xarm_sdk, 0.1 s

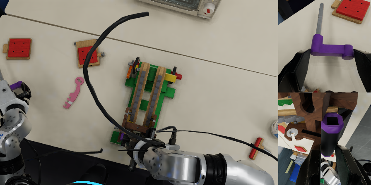R 195 -4 140, 26 49 -83, -96 3 -29, 17. L 267 373 48, 63 56 -55, 65 -76 -2, 59. Camera 143 -40 808, 25 6 -97, 23 -97 0
right.set_servo_cartesian([194.6, -4.3, 140.4, -160.9, 28.3, -82.2])
right.set_gripper_position(182)
left.set_servo_cartesian([266.5, 373.3, 48.5, -178.0, -56.9, 39.3])
left.set_gripper_position(618)

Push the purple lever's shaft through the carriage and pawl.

right.set_servo_cartesian([194.5, -4.5, 140.4, -160.9, 28.3, -82.2])
right.set_gripper_position(0)
left.set_servo_cartesian([271.1, 372.5, 51.6, -180.0, -58.1, 39.6])
left.set_gripper_position(198)
